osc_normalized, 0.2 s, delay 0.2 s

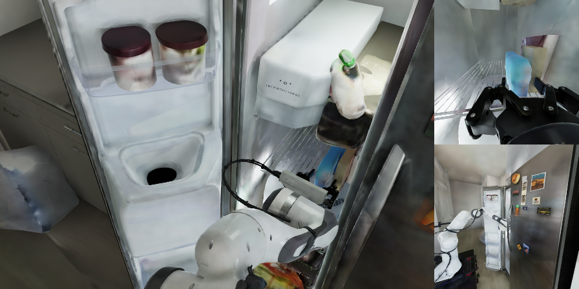R 877 25 42, 99 -11 -8, -11 -99 0, 70. Camera 41 -87 905, 63 38 -68, 51 -86 0

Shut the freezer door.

[-0.006, 0.000, -0.003, 0.000, 0.000, 0.000, -0.59]
